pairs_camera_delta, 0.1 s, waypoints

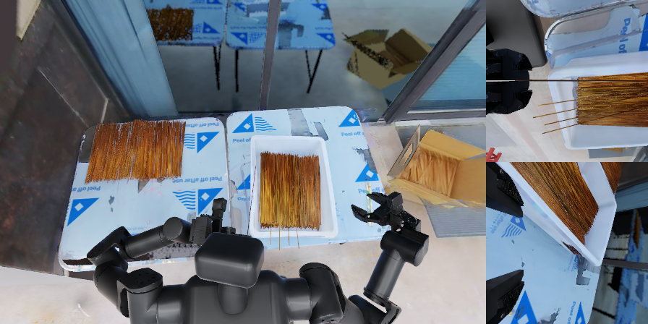R 502 161 1171, -43 -33 84, 85 -47 25, 82. L 12 313 1070, 58 35 73, 81 -18 -56, 2. Camera 1288, 1 -47 -88

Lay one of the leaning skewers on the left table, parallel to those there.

L: position x=-122 y=+19 z=+25 rotation rx=-0.1 ry=-4.0 rz=-0.2 grip=-2
